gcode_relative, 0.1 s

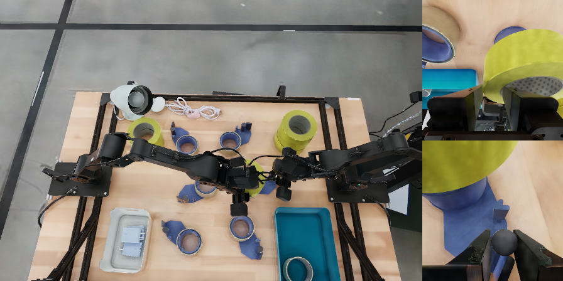R 16 -192 42, 12 56 -82, 98 -21 1, 19. L -62 -95 116, 1 -56 -83, 100 2 0, 26. Camera -305 20 1040, 42 1 -91, 2 -100 0

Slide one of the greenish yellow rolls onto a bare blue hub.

T1 G91 G1 X0.0 Y0.0 Z0.0 A0.0 B0.0 C0.0 S0.0
T2 G91 G1 X-1.1 Y-1.1 Z-2.4 A0.3 B0.1 C-0.3 S0.0
